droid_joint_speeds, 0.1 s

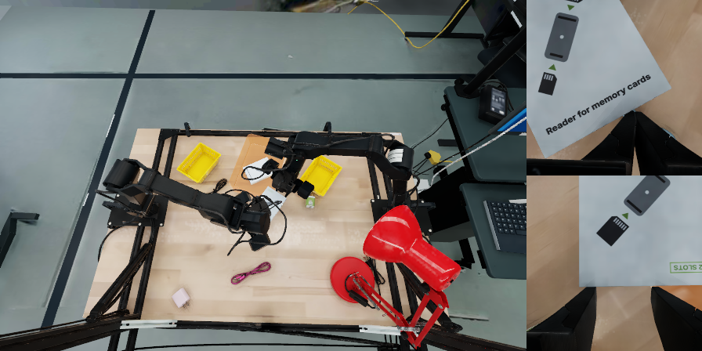R joints -17 116 91 -58 -24 -71, 61 -42 104, -34 24 -91, 57 82 0, 32. L joints -13 106 76 -37 -16 -36, -51 35 102, 19 -41 -89, -90 -44 1, 0. Camera -262 14 928, 42 1 -91, 2 -100 0

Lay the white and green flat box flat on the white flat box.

[-0.11, -0.01, -0.01, 0.05, 0.02, 0.15, 0.60, 0.19, -0.13, -0.15, 0.04, 0.10, 0.23, 1.00]
